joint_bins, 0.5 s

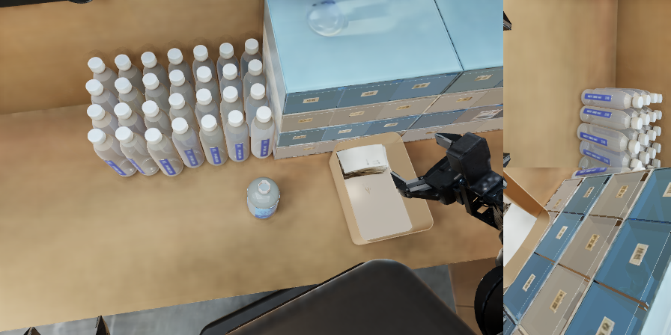R joints 56 -12 -40 -159 -11 46 28, 269 -374 210, 81 7 -58, 24 -94 23, 107. L joints 56 11 42 -160 27 51 -28, 255 320 204, 78 -24 -57, -28 -96 3, 107. Camera 165 22 844, 31 -14 -94, -42 -91 0

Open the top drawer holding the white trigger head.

160 59 137 142 219 64 73 255 128 128 128 128 128 128 128 255
